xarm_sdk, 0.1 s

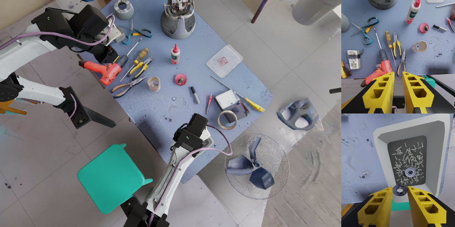R 352 -133 92, 6 4 -100, -8 -100 -4, 29. L 298 296 233, 37 -3 -93, 11 -99 8, 16. Camera 279 -132 903, 11 16 -98, 83 -56 0
right.set_servo_cartesian([352.2, -133.3, 92.2, -177.5, -3.4, -4.5])
right.set_gripper_position(257)
left.set_servo_cartesian([297.9, 296.3, 233.0, 175.0, -21.4, 8.2])
left.set_gripper_position(140)

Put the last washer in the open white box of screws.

right.set_servo_cartesian([359.0, -159.1, 93.3, -177.7, -3.9, -4.4])
right.set_gripper_position(216)
left.set_servo_cartesian([298.0, 296.2, 233.0, 175.0, -21.4, 8.2])
left.set_gripper_position(137)
